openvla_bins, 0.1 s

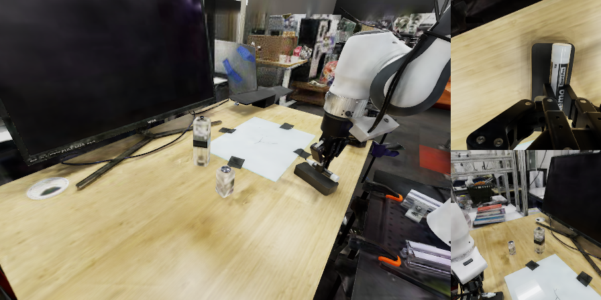R 278 49 638, -6 85 52, -86 22 -46, 16. Camera 416, 5 -85 -52

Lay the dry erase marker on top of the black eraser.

128 130 129 128 128 128 0
